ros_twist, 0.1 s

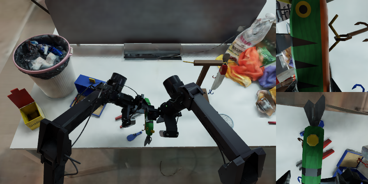R 345 -45 168, -4 50 -86, -16 85 50, 51. L 397 -19 151, -7 -85 -53, 9 52 -85, 35. Camera -1 6 867, 57 2 -82, 5 -100 1

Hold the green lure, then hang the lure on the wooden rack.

right_twist: {linear: {x: 0.000, y: 0.008, z: -0.020}, angular: {x: 0.00, y: 0.00, z: 0.00}}
right_gripper: {position: 0.052}
left_twist: {linear: {x: 0.000, y: 0.000, z: 0.000}, angular: {x: 0.00, y: 0.00, z: 0.00}}
left_gripper: {position: 0.000}
